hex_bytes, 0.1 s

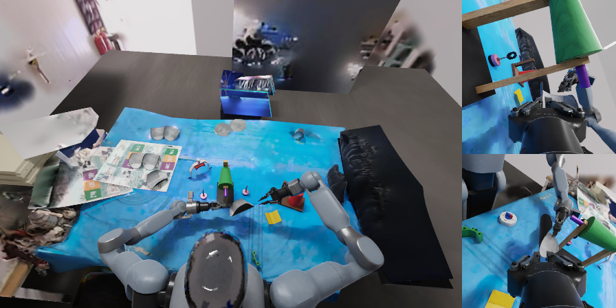R 185 1039 489, -76 64 -9, -42 -38 82, 15. L 33 1105 503, 100 -1 8, 1 -96 -28, 7. Camera 1242, 2 79 62, 100 -3 0

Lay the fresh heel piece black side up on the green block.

7F67F780E800800800DE3800800800800800800FFF
